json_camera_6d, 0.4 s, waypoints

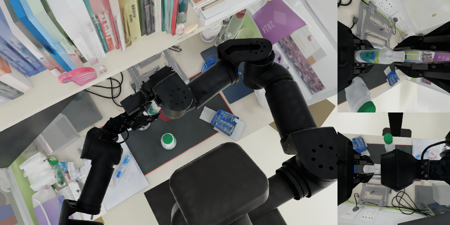R -34 -48 925, -2 20 98, -55 -82 16, 24. L -62 -10 1022, 68 -32 66, 54 82 -16, 40. Camera 1154, 0 -19 -98
{"right": {"position": [-0.034, -0.048, 0.925], "rotation": [-0.836, 0.534, -0.125, -0.548, -0.821, 0.162], "gripper": 0.024}, "left": {"position": [-0.062, -0.010, 1.022], "rotation": [0.491, -0.469, -0.734, 0.545, 0.823, -0.162], "gripper": 0.040}}

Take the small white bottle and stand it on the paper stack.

{"right": {"position": [-0.035, -0.048, 0.926], "rotation": [-0.832, 0.539, -0.132, -0.555, -0.817, 0.159], "gripper": 0.050}, "left": {"position": [-0.063, -0.010, 1.022], "rotation": [0.490, -0.469, -0.735, 0.545, 0.823, -0.162], "gripper": 0.000}}
